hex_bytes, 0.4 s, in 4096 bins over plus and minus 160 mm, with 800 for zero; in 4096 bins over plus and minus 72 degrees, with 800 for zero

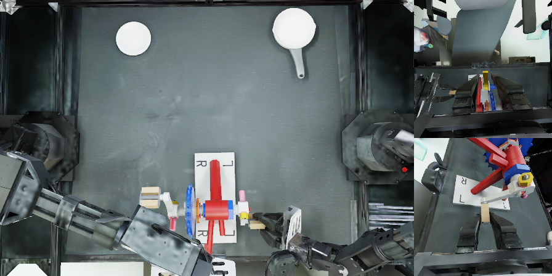R 120 755 -166, -77 58 27, -1 -43 90, 15. L -26 619 -255, 3 87 -49, -100 1 -3, 27. Camera 832, -1 100 6, 100 1 0

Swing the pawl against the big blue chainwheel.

800800800800800800C287FC7FC803800800800B3D
